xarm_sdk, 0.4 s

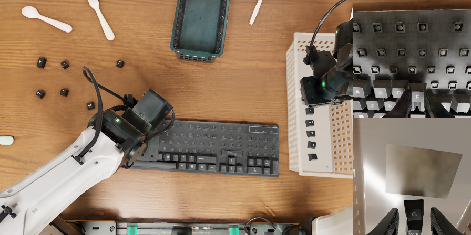R 328 -316 26, -2 -1 -100, 14 -99 0, 30. L 206 103 42, 7 1 -100, -7 -100 -1, 13. Camera 133 3 719, 21 2 -98, 1 -100 -2
right.set_servo_cartesian([328.2, -316.1, 25.5, 179.9, 1.2, 8.0])
right.set_gripper_position(274)
left.set_servo_cartesian([206.1, 103.4, 42.1, -179.2, -3.8, -4.3])
left.set_gripper_position(124)

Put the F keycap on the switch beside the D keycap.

right.set_servo_cartesian([328.2, -316.8, 25.6, 179.9, 1.1, 8.0])
right.set_gripper_position(283)
left.set_servo_cartesian([206.0, 103.5, 42.1, -179.2, -3.8, -4.1])
left.set_gripper_position(87)
